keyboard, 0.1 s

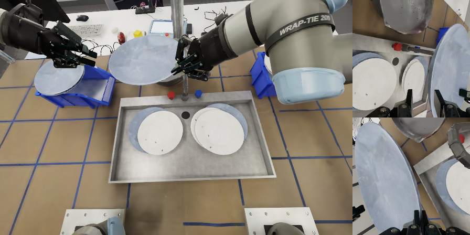R -19 320 296, -73 67 16, 56 71 -43, 5. L -278 304 341, 77 64 8, 61 -76 21, 31. Camera 687, -5 91 41, 100 6 0

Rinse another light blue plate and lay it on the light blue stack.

R> x4 L> a1
